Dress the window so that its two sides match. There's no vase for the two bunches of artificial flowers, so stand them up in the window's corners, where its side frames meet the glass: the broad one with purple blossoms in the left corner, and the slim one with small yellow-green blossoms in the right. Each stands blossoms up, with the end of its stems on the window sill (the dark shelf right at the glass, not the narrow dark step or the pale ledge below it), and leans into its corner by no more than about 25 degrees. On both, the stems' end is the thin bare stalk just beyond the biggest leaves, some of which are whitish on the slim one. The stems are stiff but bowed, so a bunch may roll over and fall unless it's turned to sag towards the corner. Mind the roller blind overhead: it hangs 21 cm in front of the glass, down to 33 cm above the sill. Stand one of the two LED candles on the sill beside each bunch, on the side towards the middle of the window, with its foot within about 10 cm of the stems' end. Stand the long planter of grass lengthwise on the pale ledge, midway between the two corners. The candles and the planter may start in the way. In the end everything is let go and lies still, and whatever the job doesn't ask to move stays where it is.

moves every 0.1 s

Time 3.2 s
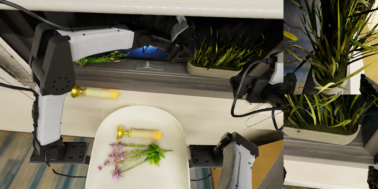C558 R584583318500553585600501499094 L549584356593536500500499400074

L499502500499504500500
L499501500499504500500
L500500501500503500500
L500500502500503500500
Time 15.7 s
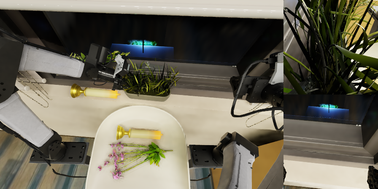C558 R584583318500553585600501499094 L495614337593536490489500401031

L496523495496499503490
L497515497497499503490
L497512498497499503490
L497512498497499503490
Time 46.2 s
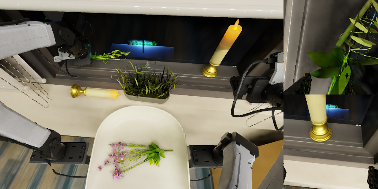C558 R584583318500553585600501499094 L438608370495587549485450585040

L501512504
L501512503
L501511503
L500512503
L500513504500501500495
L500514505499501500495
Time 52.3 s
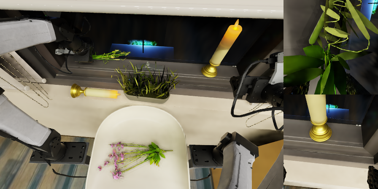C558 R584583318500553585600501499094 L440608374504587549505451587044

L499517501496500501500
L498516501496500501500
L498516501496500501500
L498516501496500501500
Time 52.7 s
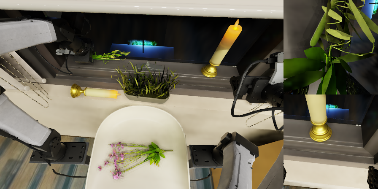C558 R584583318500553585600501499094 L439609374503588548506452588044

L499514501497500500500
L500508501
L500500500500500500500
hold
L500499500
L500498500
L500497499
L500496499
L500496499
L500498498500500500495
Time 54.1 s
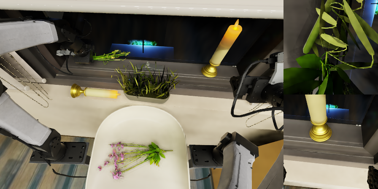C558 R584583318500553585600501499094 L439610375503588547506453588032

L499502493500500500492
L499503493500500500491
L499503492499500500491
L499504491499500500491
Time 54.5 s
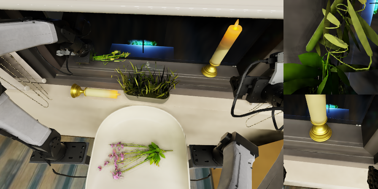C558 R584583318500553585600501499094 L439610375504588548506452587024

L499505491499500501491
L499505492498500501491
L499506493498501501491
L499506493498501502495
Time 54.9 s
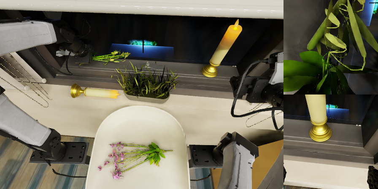C558 R584583318500553585600501499094 L439610374504587548504452587022

L499506493498501502495
L499507493498501502495
L499507493498501502506
L499507493
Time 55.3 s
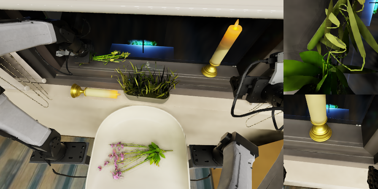C558 R584583318500553585600501499094 L439610374505587548504452587022

L499506493
L499507493
L499507494
L499507494
L499506494
L499502493499501502500
L499498493501502502500
L499491492503503502500
L499485491505504501500
L499479489508505501500
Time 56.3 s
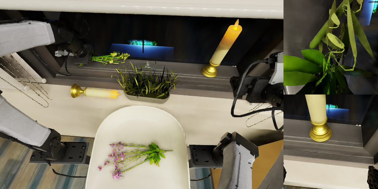C558 R584583318500553585600501499094 L439609373505587549505451587020

L500475488510506501506
L500472489513506500500
L501469492514506499506
L502474498513505498500
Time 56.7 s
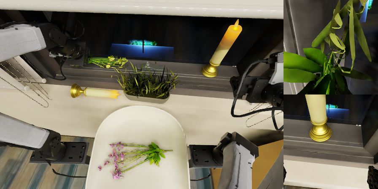C558 R584583318500553585600501499094 L438604367507584554511446583017

L503479504511503498500
L503485506508502498506
L503487505507501498500
L502487505507501498500
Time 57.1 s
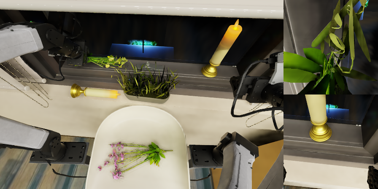C558 R584583318500553585600501499094 L438603367508583556513444582017

L502487505507500498500
L502487504506500498500
L501489503504500499500
L501494502
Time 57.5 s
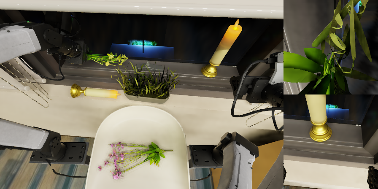C558 R584583318500553585600501499094 L439600368509580560512440579016

L500498501
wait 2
L500491499504500497500
L501482496508501495500
L502471494514502491500
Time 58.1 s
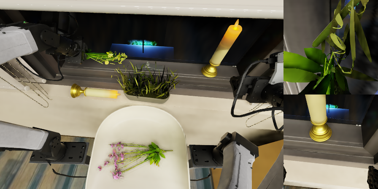C558 R584583318500553585600501499094 L439597368512576564511435576016

L504465494518503487506
L511470480515509484500
L518477466511515481500
L527490442502523480500
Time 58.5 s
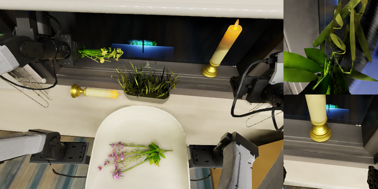C558 R584583318500553585600501499094 L440587359528563573505423564016

L533500426495530480500
L537507414490535481500
L538515405486537481500
L537517403486537482500
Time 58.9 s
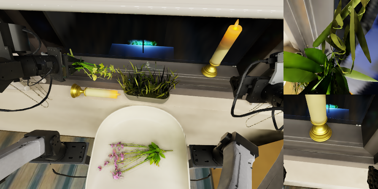C558 R584583318500553585600501499094 L447585337558555561509422562016

L536515404487537482500
L535512407491537483500
L535511410493538484500
L532510417496538487500
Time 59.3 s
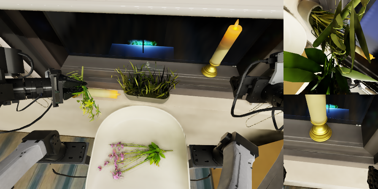C558 R584583318500553585600501499094 L455586312580546537520420557016

L529508424498538490500
L525508434500537495500
L523509440502538498500
L518510452504537502500
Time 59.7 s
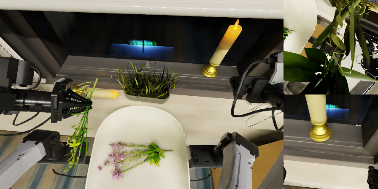C558 R584583318500553585600501499094 L462588296590543510536415539016

L515512462504535506500
L514514472505534509500
L513512478508533511500
L512513485511531512500
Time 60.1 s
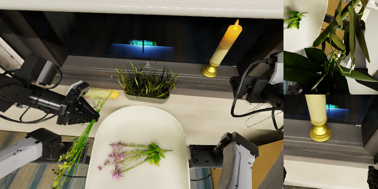C558 R584583318500553585600501499094 L468592288584550481553417515016

L512515490513530513500
L514518494514530513500
L517520498516531512500
L521523501517531511500
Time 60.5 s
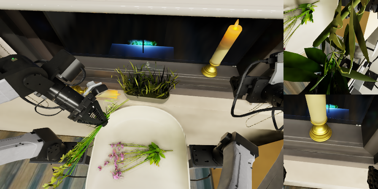C558 R584583318500553585600501499094 L472597286571562466562423489016

L523525503519531511500
L527528503520530510500
L530530504521530509500
L533535504521530509500
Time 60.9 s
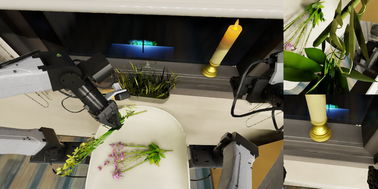C558 R584583318500553585600501499094 L483606286548577458559436451016

L534538505521530509500
L537543505522530508500
L538548506523529508500
L538555508524529509500
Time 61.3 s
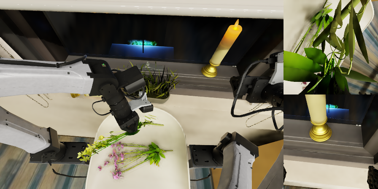C558 R584583318500553585600501499094 L495620286530588463542453423016

L537559511525529509500
L531564517526527511500
L525566521525525512500
L514561522522521513500
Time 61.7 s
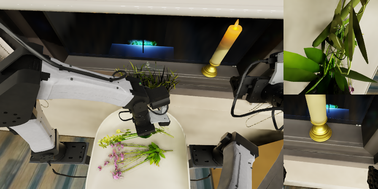C558 R584583318500553585600501499094 L506638290515596478522475406016

L507555522519517513500
L500542516513512512500
L498533510509509511500
L495522503505506509500
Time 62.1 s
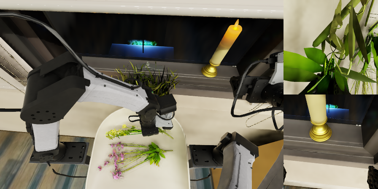C558 R584583318500553585600501499094 L509649295507599489513488402016

L494515499503504508500
L492512496501503507500
L492511495501503507500
L491511495500503508500
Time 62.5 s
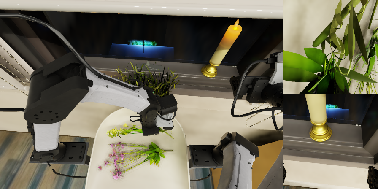C558 R584583318500553585600501499094 L510650296507599491512490401016

L490511494500502508500
L491510495500502507500
L490506496500501506500
L491503498499500505500
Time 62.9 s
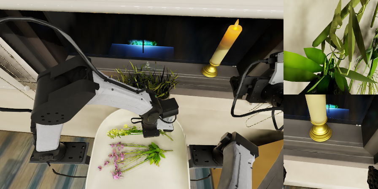C558 R584583318500553585600501499094 L509653295504600492510492401015

L492501499499500504500
L494500498
L495500499
L497500499
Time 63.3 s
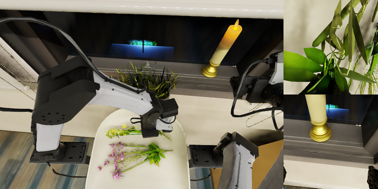C558 R584583318500553585600501499094 L508653295501600491510491401015

hold
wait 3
L501503501
L501506501
L501507501
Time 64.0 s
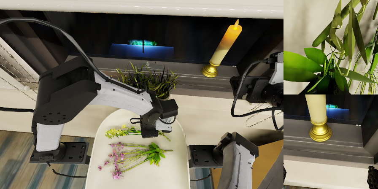C558 R584583318500553585600501499094 L507654295500600491510491401015

L502508502501500498500
L504508502501500497500
L504510503501500497500
L504512503501500497500
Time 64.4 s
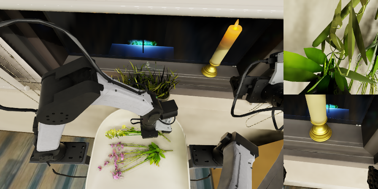C558 R584583318500553585600501499094 L507655295499600491510491401015

L503513503501500497500
L504513503502500496500
L503514503502500496500
L502514503502500497500
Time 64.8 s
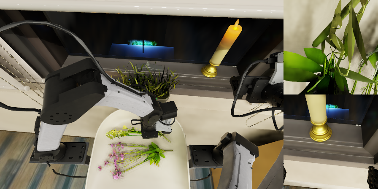C558 R584583318500553585600501499094 L508657295500600491510491401015

L502515503501500497500
L502514502501500497500
L501514502501500497500
L501514502501500497500
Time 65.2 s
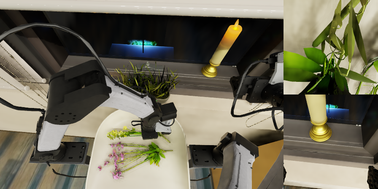C558 R584583318500553585600501499094 L508660295500600491509492401015

L501515502501500497500
L501514502501500497500
L501513502
L501513503
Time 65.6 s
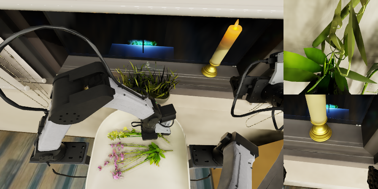C558 R584583318500553585600501499094 L508663295501600492509492401015

L501512503
L501513502
L500514502
L500513502
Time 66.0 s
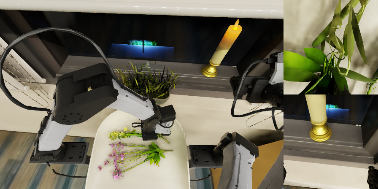C558 R584583318500553585600501499094 L508665295501600492509491401015

L500511502
L500509502
L500508502
L499508502
